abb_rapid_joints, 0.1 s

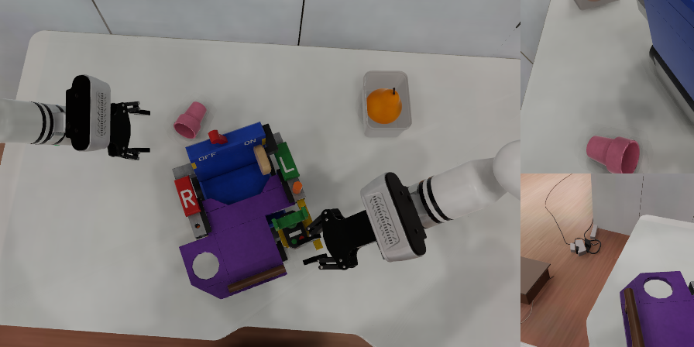R joints 38 90 -109 -76 -82 -83 97, 274 -55 178, -20 68 -70, 95 31 3, 25. L joints -47 -86 108 31 83 65 -69, 483 232 118, 29 -48 -83, -94 0 -33, 60. Camera 160 18 920, 30 1 -95, 2 -100 0
T_ROB_R: MoveAbsJ [37.6,90.3,-108.9,-75.8,-81.6,-83.2,97.3], vmax, fine, tool0;
T_ROB_R: g_MoveTo 24.6;
T_ROB_L: MoveAbsJ [-47.0,-85.7,108.3,31.3,83.1,65.0,-69.2], vmax, fine, tool0;
T_ROB_L: g_MoveTo 59.6;

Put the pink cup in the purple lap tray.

T_ROB_R: MoveAbsJ [34.2,86.4,-105.6,-70.8,-80.6,-82.9,95.6], vmax, fine, tool0;
T_ROB_R: g_MoveTo 25.6;
T_ROB_L: MoveAbsJ [-42.2,-86.4,113.6,46.5,90.9,53.9,-105.4], vmax, fine, tool0;
T_ROB_L: g_MoveTo 60.8;
